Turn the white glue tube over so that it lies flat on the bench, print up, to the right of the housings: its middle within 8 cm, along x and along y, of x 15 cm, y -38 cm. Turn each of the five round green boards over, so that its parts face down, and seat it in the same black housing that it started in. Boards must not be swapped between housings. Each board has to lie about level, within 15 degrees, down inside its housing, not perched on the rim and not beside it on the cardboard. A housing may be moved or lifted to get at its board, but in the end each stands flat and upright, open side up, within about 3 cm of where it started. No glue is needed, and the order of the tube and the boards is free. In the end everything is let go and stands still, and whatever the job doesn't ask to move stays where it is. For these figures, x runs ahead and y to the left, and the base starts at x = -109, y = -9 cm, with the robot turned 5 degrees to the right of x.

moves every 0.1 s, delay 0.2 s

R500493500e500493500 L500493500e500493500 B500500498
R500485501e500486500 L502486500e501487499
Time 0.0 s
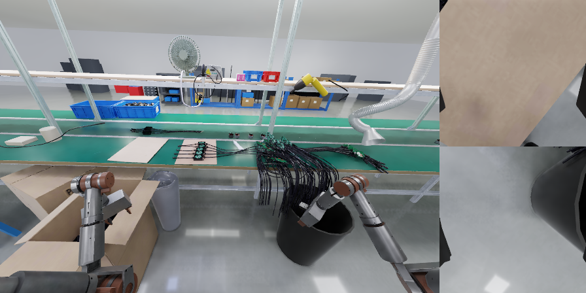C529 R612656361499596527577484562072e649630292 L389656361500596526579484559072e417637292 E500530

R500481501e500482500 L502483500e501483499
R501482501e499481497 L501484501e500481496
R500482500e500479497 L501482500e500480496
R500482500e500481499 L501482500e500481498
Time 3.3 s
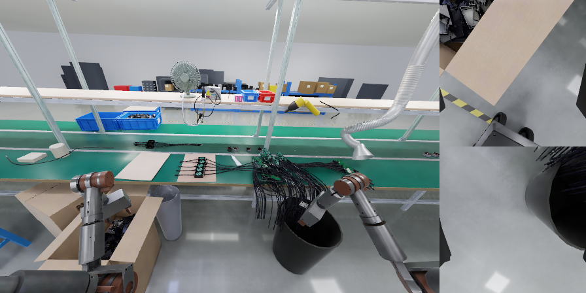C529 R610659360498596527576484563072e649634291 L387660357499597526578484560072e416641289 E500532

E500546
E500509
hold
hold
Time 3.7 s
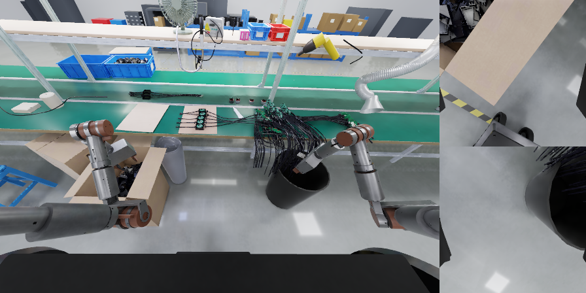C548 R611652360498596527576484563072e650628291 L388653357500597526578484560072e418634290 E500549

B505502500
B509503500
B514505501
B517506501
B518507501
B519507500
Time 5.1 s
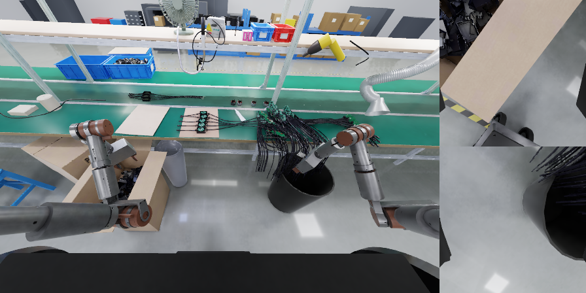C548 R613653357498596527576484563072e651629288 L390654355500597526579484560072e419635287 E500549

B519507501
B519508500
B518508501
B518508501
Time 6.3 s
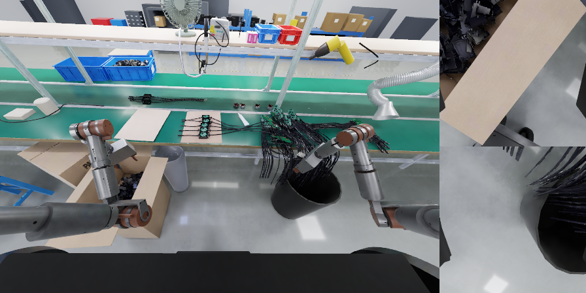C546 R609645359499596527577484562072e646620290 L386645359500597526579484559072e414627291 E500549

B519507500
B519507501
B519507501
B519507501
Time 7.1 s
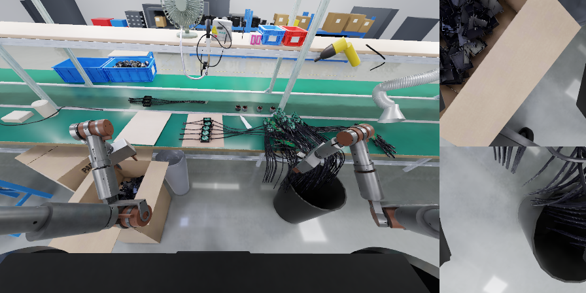C547 R609646361498596527576484563072e647621292 L386647360500597526579484560072e415628292 E500549

B519507500
B519507500
B519507501
B519507501
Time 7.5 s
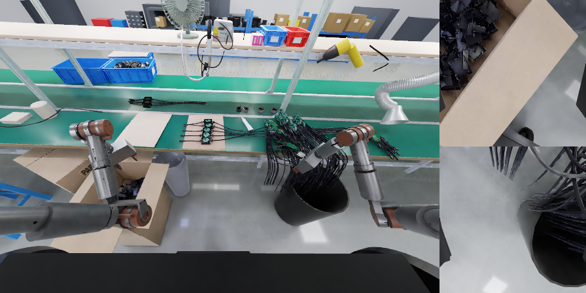C548 R611651356499596527577484562072e648626287 L388652357500597526579484559072e416633289 E500549

B519507501
B518507501
B518507500
B518507500
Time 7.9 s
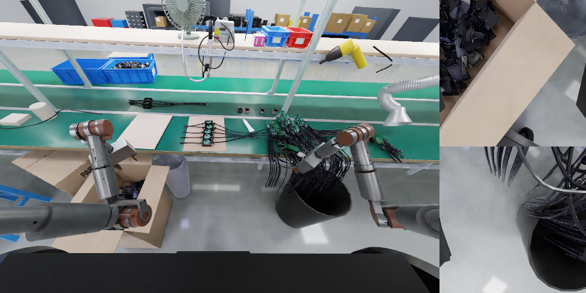C548 R609649357498596527576484563072e647624288 L386649356500597526579484559072e415631288 E500549

B519507501
B519507500
B519507500
B519507501
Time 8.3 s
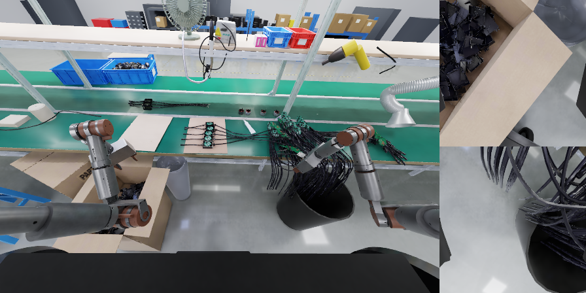C547 R611651357499596527577484562072e649626288 L388651357500597526579484559072e416633289 E500549

B518508501
B518508501
B518508501
B519507501
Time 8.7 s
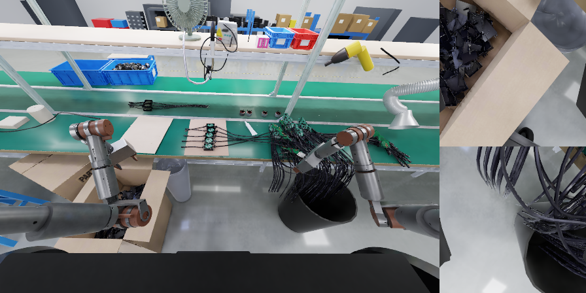C548 R612652357498596527576484563072e650627288 L389652354500597526578484560072e418634287 E500549

B519507500
B519507500
B519507500
B519507501
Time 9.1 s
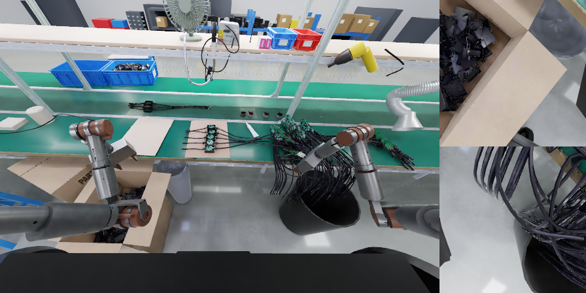C547 R610651359499596527577484562072e648626290 L387651358500597526579484559072e416633290 E500549

B518507501
B518507501
B518507501
B519507500
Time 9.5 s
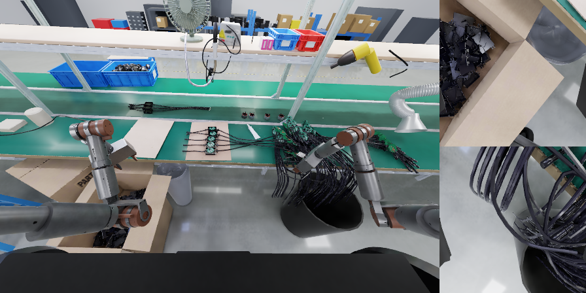C547 R612653357499596527577484562072e650628288 L389653357500597526579484559072e417635289 E500549

B519507500
B519507500
B519507501
B518507501
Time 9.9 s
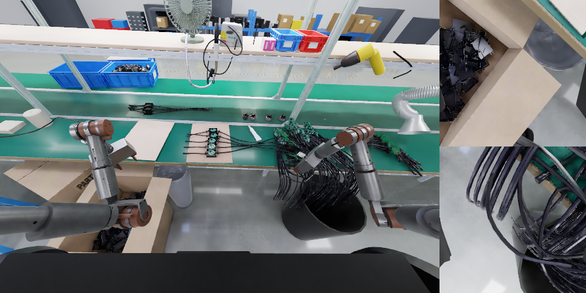C547 R611652356499596527577484562072e649628287 L388653356500597526579484559072e417634288 E500549

B518507500
B518507501
B519508501
B519508501
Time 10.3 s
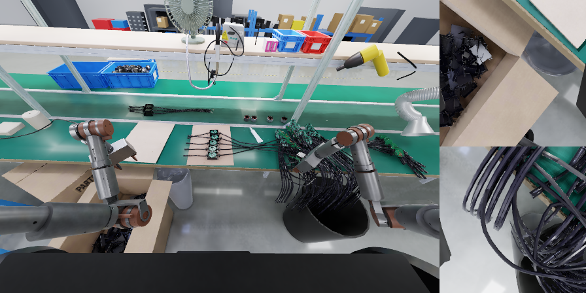C548 R605649355499596527577484562072e642624286 L382650356500597526580484559072e410631288 E500549

B519508501
B519507500
B519507500
B518507501
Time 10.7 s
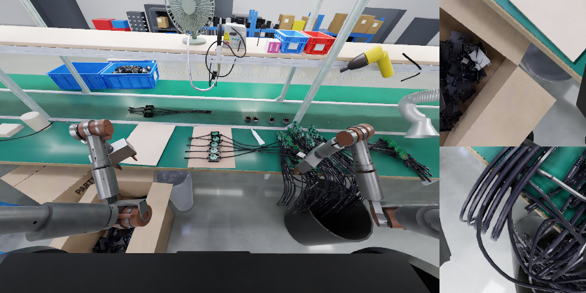C548 R609657354499596527577484562072e647632285 L386657354500597526579484559072e414639286 E500549

B518507501
B518507501
B519507500
B519507500
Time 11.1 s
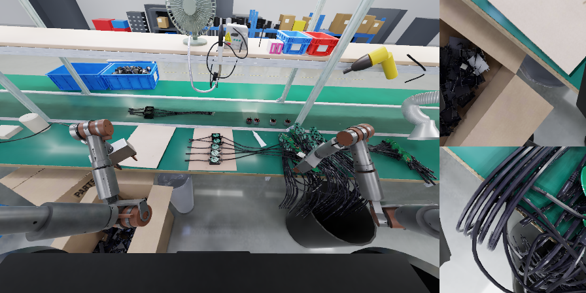C548 R613651352499596527577484562072e650626283 L390651352500597526579484559072e418633284 E500549

B519507501
B519507501
B518507500
B518507500
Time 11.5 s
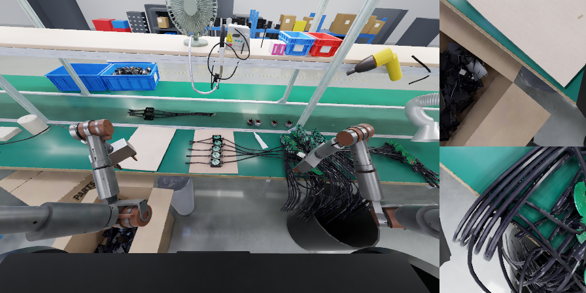C548 R610651359498596527576484563072e648627290 L387652357500597526579484560072e416633289 E500549

B518507500
B519507501
B519507501
B519508501
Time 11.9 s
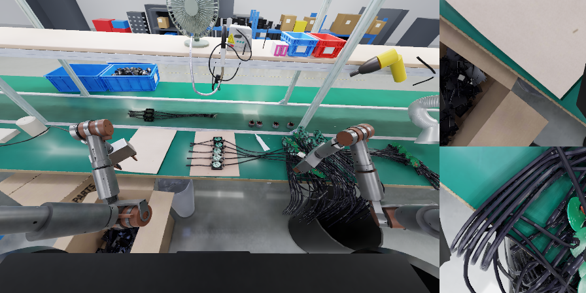C547 R613651358498596527576484563072e651626290 L390651357500597526579484559072e418633289 E500549

B519508501
B519508500
B518507500
B518507501
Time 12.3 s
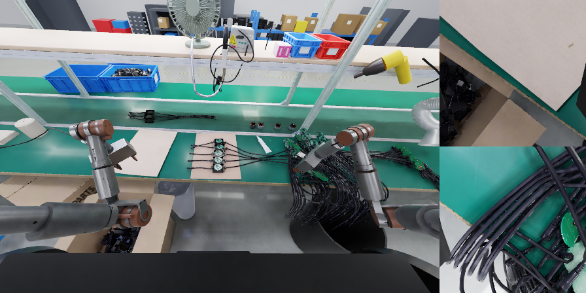C547 R610650359498596527576484563072e648625290 L387650358500597526579484559072e416632289 E500549

B518507501
B519507501
B519507501
B519507500
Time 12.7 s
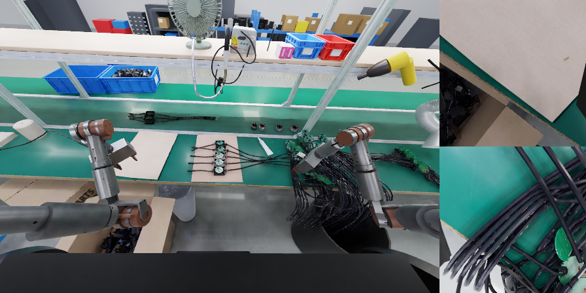C547 R611651358498596527576484563072e649626289 L388651355499597526578484560072e417633287 E500549

B519507500
B518507501
B518507501
B518507500
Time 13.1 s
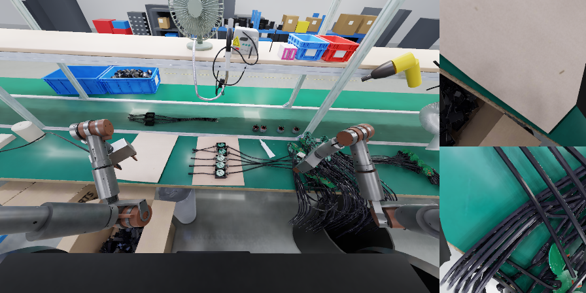C547 R613650356499596527578484561072e649625287 L390650360500597526580484558072e417632292 E500549

B519507500
B519507501
B519507501
B519507501
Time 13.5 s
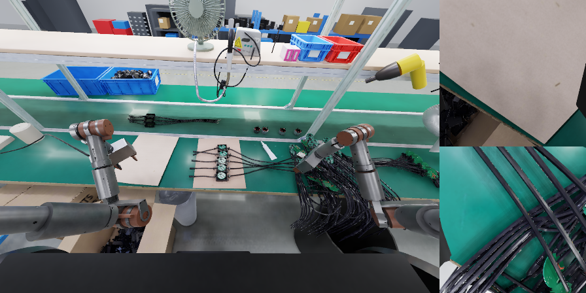C547 R609653357499596527577484562072e647628288 L386653357500597526579484559072e415635289 E500549

B519508500
B518508500
B518508501
B518507501
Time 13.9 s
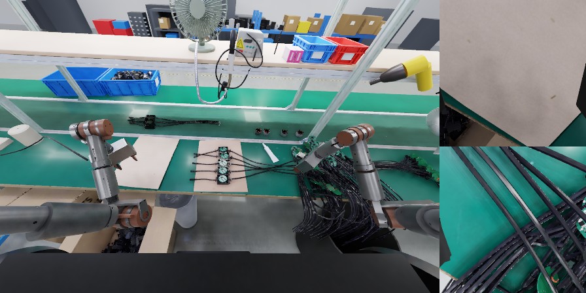C547 R607653357499596527577484562072e645628288 L384653357500597526579484559072e413635288 E500549

B519507500
B519507500
B519507500
B519507501
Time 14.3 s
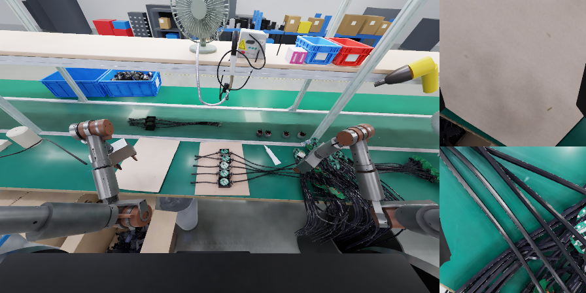C547 R614648363499596527576484562072e652623294 L391649362500597526579484559072e420630294 E500549

B519507501
B518507501
B518507500
B518507500
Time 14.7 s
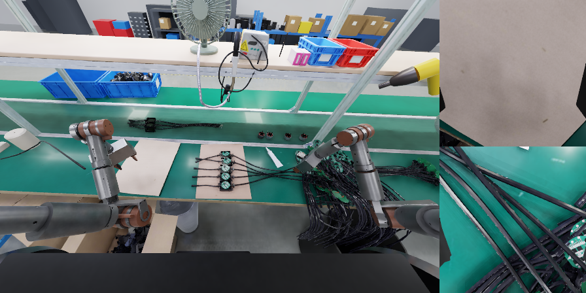C548 R614652356499596527577484562072e652628287 L391653356500597526579484559072e419634288 E500549

B519507501
B519507501
B519507501
B519507501
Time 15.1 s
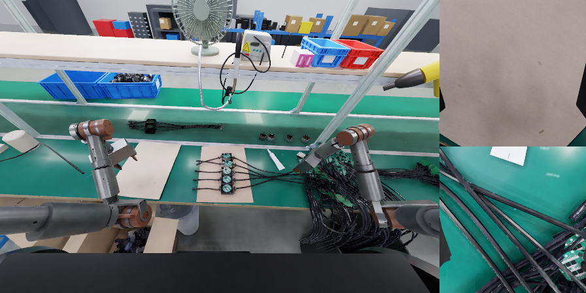C548 R610652357499596527576484562072e648627288 L387652356500597526579484559072e415634288 E500549

B518507501
B518507500
B518507500
B519508500
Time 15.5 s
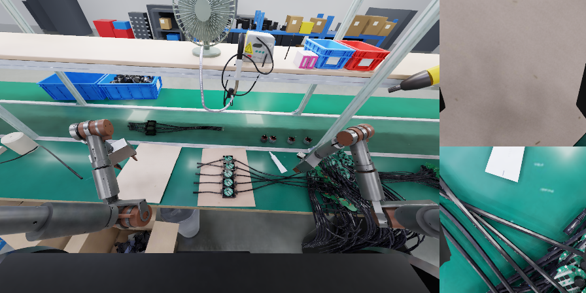C548 R611653356498596527576484563072e649628288 L388653354500597526579484560072e417635286 E500549

B519508501
B519508501
B519507500
B519507500
